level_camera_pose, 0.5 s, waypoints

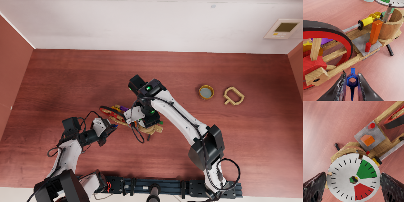R -33 777 230, -16 98 -14, -47 5 88, 71. L -182 829 206, 73 50 47, 56 -5 -83, 13. Camera 934, -1 93 38, 100 1 0
R492694308484598486453505588071 L455707301573550547556495417013

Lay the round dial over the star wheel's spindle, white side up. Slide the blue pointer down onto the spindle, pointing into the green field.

R492694308484598486453505588031 L459705301581541541545500411000
